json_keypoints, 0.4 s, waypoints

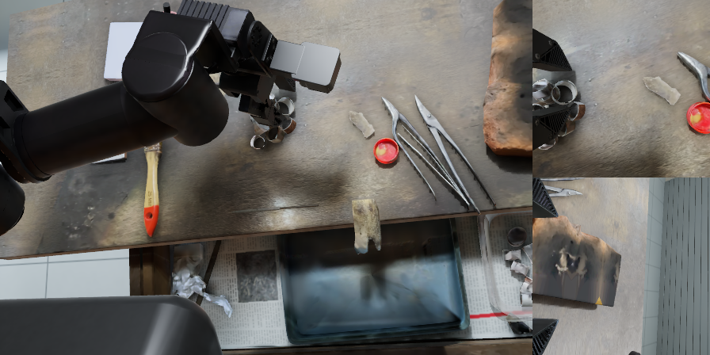R 365 -339 145, 76 22 -61, 25 -97 -3, 103. L 442 62 30, 0 0 -100, -97 26 0, 42. Camera 142 -202 869, 20 31 -93, 6 -95 -30
{"right": {"points": [273.3, -365.8, 218.1, 349.3, -280.0, 147.1, 380.5, -398.9, 143.3]}, "left": {"points": [441.9, 62.3, 149.8, 412.3, 70.2, 29.7, 472.3, 54.3, 29.9]}}

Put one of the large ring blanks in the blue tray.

{"left": {"points": [440.5, 61.5, 144.6, 410.9, 69.3, 24.7, 469.5, 53.7, 24.5]}}
